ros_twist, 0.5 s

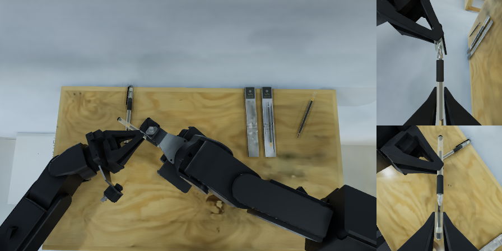R 415 -31 145, 25 40 -88, 83 -55 -2, 11. L 454 41 115, 44 -89 13, -15 -21 -97, 10. Camera 312 -73 826, 23 2 -97, 3 -100 -1

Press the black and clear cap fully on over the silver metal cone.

right_twist: {linear: {x: 0.011, y: 0.014, z: -0.008}, angular: {x: 0.02, y: 0.04, z: -0.01}}
right_gripper: {position: 0.000}
left_twist: {linear: {x: 0.000, y: 0.000, z: 0.000}, angular: {x: 0.00, y: 0.00, z: 0.00}}
left_gripper: {position: 0.000}
